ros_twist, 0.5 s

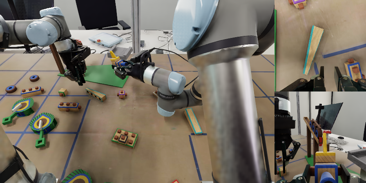R 555 71 201, 60 79 -11, 80 -61 3, 53. L 522 253 120, -9 -15 -98, -97 26 5, 20. Camera -67 -31 587, 74 2 -67, 2 -100 -1

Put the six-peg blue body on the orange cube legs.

right_twist: {linear: {x: 0.000, y: 0.000, z: 0.000}, angular: {x: 0.00, y: 0.00, z: 0.00}}
right_gripper: {position: 0.014}
left_twist: {linear: {x: -0.080, y: 0.061, z: -0.054}, angular: {x: 0.16, y: -0.06, z: 0.22}}
left_gripper: {position: 0.020}
